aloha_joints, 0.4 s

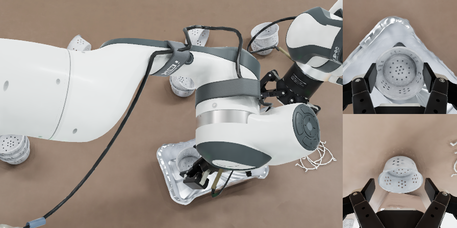R joints -2 9 8 -126 21 118 40, 460 -279 34, -30 30 -90, -71 -70 0, 88. L joints -29 36 -51 -94 44 93 -154, 330 -87 59, 18 39 -90, 91 -41 1, 68. Camera 2 -2 867, 48 -4 -88, 4 -100 7
[-0.501, 0.629, -0.886, -1.640, 0.775, 1.631, -2.685, 0.77, -0.027, 0.161, 0.134, -2.198, 0.370, 2.055, 0.695, 1.00]

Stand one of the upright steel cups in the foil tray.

[-0.557, 0.638, -0.820, -1.658, 0.763, 1.680, -2.681, 0.31, -0.027, 0.161, 0.134, -2.198, 0.370, 2.055, 0.695, 1.00]
